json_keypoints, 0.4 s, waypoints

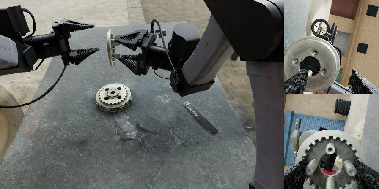R 440 19 154, 43 90 6, 15 0 -99, 67. L 445 91 190, 32 -95 -6, 20 0 98, 62. Camera -43 -6 444, 71 -5 -70, -9 -100 -3
{"right": {"points": [388.8, -88.8, 146.9, 433.6, 19.5, 197.4, 446.4, 19.4, 111.5]}, "left": {"points": [407.3, 205.0, 196.7, 453.3, 91.6, 229.8, 437.2, 91.2, 149.5]}}

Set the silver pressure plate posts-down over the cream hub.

{"right": {"points": [389.0, -88.8, 146.5, 436.8, 19.5, 176.9, 443.6, 19.5, 131.0]}, "left": {"points": [413.4, 179.5, 193.4, 453.5, 64.0, 227.0, 437.5, 64.1, 146.9]}}
